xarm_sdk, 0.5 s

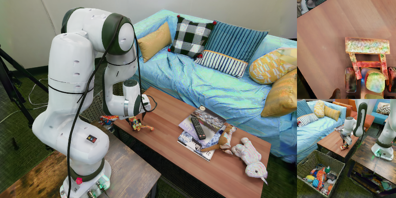R 361 81 48, 1 1 -100, 88 -48 0, 84. Camera -45 -342 903, 53 42 -74, 62 -78 0
arm.set_servo_cartesian([361.4, 81.3, 47.6, 179.9, -0.8, 61.2])
arm.set_gripper_position(832)

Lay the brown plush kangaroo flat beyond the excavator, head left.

arm.set_servo_cartesian([405.4, -23.3, 146.8, 180.1, -0.1, 42.8])
arm.set_gripper_position(848)
